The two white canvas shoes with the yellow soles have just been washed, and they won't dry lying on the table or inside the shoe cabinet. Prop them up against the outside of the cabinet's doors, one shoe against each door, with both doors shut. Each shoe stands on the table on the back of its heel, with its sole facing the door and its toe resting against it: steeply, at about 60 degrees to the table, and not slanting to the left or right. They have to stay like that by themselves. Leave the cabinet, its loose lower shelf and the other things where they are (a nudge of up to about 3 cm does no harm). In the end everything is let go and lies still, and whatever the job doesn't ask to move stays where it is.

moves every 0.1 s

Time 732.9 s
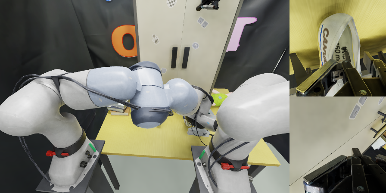C537 R561516440455564562505572430001e613498285 L568679424482562577403476497031e499561336

L494479464
L492482464
L482487472497499500500
L473491480494498500500
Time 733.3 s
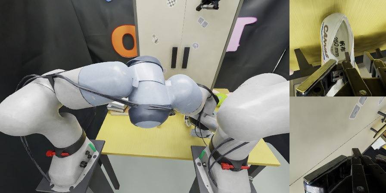C537 R561516440455564562505572430001e613498285 L568673417482562577403475497031e499554331

L465492483493498500500
L464491482492498499500
L466491480492499499500
L470491478493499499500
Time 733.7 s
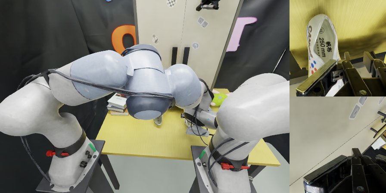C537 R561516440455564562505572430001e613498285 L560670416480565573404474497031e498545330

L475493477494500499500
L481496480495500499500
L485498481496500499500
L487499482497501498500
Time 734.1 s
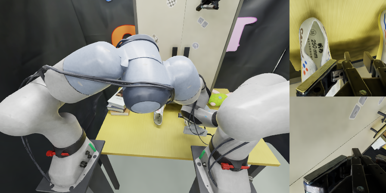C537 R561516440455564562505572430001e613498285 L556668413479567571404473497031e497539329

L488499482498501498500
L488498482
L489497483
L491496485
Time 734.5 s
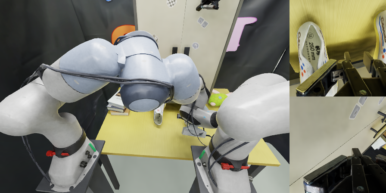C537 R561516440455564562505572430001e613498285 L554667410479568570404473498031e496537328

L493497488
L494498491
L495500492
L496500493
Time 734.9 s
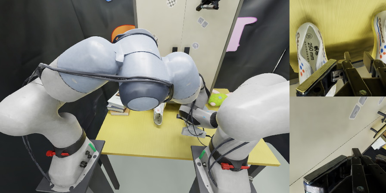C537 R561516440455564562505572430001e613498285 L553667409479568570404473498031e496535327

L497500493
L497500493
L497499494
L498499496
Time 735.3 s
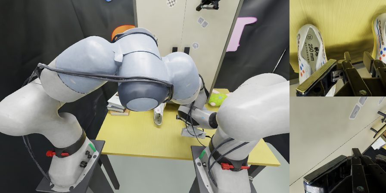C537 R561516440455564562505572430001e613498285 L552667408481569570403474498031e496535326

L499499498
hold
hold
hold
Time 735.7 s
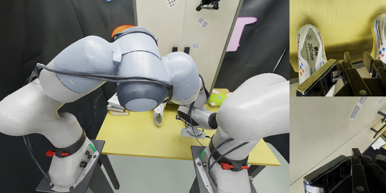C537 R561516440455564562505572430001e613498285 L552666407481569570403475498031e495534325

hold
hold
hold
hold
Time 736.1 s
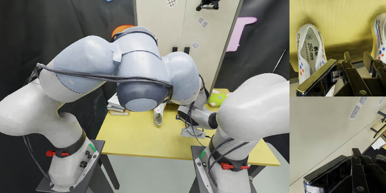C537 R561516440455564562505572430001e613498285 L552666408481569570403475498031e495534325

hold
hold
hold
hold
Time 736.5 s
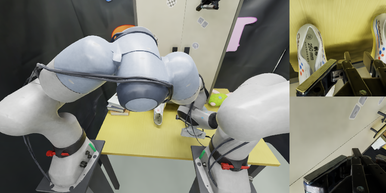C537 R561516440455564562505572430001e613498285 L552666408481569570403475498031e495534325

hold
hold
hold
hold
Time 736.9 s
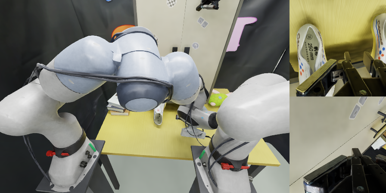C537 R561516440455564562505572430001e613498285 L552666408481569570403475498031e495534325

done
